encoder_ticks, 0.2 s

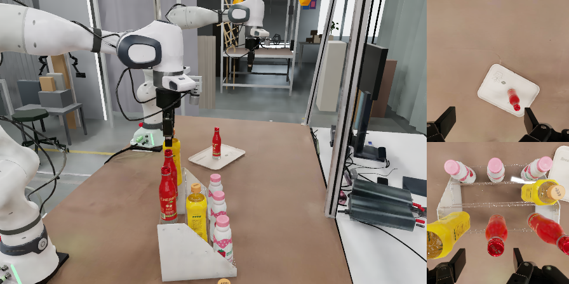R joints 18 -16 11 -118 3 100 13, 396 -284 404, -4 -1 -100, 27 -96 0, 67. L joints 2 7 -3 -79 -1 83 -3, 574 525 493, -4 -4 -100, 4 -100 4, 88. Camera 712 -1128 778, -18 90 -39, 98 20 0
2251,1868,2177,704,2088,3186,2198,67,2069,2127,2017,1153,2031,2993,2018,88

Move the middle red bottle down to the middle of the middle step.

2251,1838,2173,670,2086,3211,2181,67,2069,2127,2017,1153,2031,2993,2018,88
